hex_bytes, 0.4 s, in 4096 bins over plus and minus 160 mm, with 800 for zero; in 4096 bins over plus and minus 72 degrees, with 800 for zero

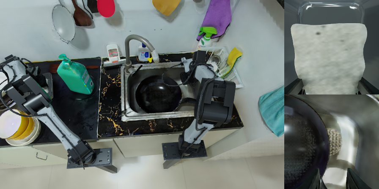R 245 774 532, -5 90 43, 97 -7 24, 32. L -584 804 493, -3 99 12, 95 -1 32, 56. Camera 1021, -1 87 49, 100 1 0

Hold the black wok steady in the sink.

800800800800800800AB77EF80087C8027E6807D3B
